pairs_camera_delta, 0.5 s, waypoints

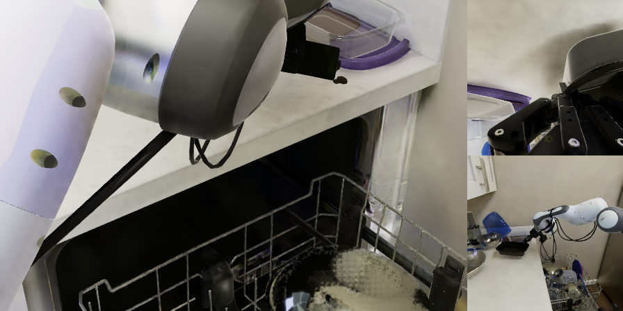R 10 -166 1101, -32 20 93, -95 -10 -31, 5. Camera 568, 0 -82 -57

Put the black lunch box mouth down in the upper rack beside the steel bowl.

position x=-10 y=-4 z=-15 rotation rx=-1.1 ry=-2.0 rz=+0.7 grip=-5
